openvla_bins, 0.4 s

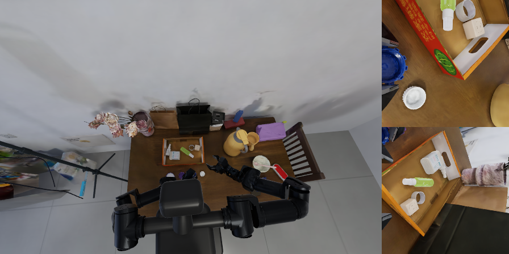R 143 244 1130, -65 -27 71, 64 -70 32, 68. L 13 370 1221, 39 -18 90, 82 51 -25, 54. Camera 1308, -2 -42 -91

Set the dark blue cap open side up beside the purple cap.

128 128 128 128 128 128 164 128 133 139 128 128 128 113
